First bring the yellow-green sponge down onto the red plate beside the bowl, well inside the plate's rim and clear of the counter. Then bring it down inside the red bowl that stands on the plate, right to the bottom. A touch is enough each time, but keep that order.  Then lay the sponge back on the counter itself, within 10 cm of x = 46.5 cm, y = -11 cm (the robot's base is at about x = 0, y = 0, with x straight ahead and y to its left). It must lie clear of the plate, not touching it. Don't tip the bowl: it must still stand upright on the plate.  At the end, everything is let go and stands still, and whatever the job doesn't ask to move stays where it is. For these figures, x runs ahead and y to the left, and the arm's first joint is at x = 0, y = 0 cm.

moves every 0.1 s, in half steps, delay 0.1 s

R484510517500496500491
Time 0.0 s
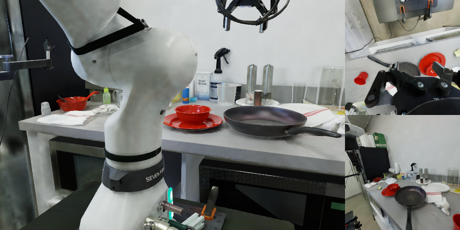C515 R546495430498599515416490554085e463436334

R467522534501492498491
R440540564501486498493
R418552586503482497500
R404560599503478497500
R400566604503478497500
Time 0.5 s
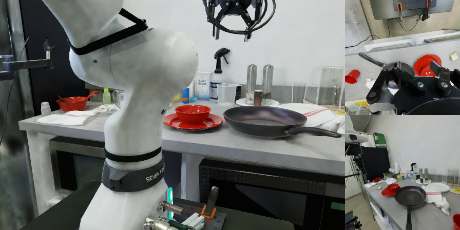C515 R538501439498599515412491546076e464435334

R400566604503478497500
R403566603503478497500
R404566604503478497500
R404566604503480497500
R404566606503480497500
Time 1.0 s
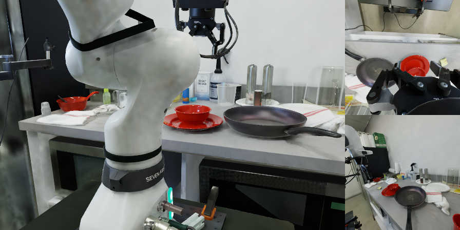C515 R518513458498599516405493531076e469432339

R404566606501480498500
R403566608501478498500
R404566610501478498500
R405564613501478498500
R404562616501478498500
